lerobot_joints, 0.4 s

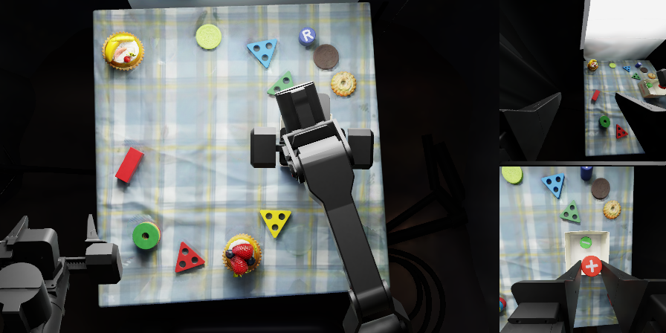R joints 18 135 127 -72 4 19, 477 -107 99, 19 -2 -98, -2 -100 1, 23. L joints 0 70 73 -44 -1 0, 352 254 280, 75 2 -66, 2 -100 0, 86. Camera 377 -13 1353, 5 0 -100, 0 -100 0
{"right_j1.pos": 18.2, "right_j2.pos": 134.8, "right_j3.pos": 127.3, "right_j4.pos": -72.3, "right_j5.pos": 4.2, "right_j6.pos": 18.6, "right_grip.pos": 27, "left_j1.pos": 0.5, "left_j2.pos": 69.9, "left_j3.pos": 72.6, "left_j4.pos": -43.9, "left_j5.pos": -0.5, "left_j6.pos": -0.2, "left_grip.pos": 100}

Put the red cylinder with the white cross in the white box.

{"right_j1.pos": 17.8, "right_j2.pos": 139.8, "right_j3.pos": 126.8, "right_j4.pos": -71.9, "right_j5.pos": 2.4, "right_j6.pos": 19.3, "right_grip.pos": 18, "left_j1.pos": 0.5, "left_j2.pos": 69.9, "left_j3.pos": 72.6, "left_j4.pos": -43.9, "left_j5.pos": -0.5, "left_j6.pos": -0.2, "left_grip.pos": 100}
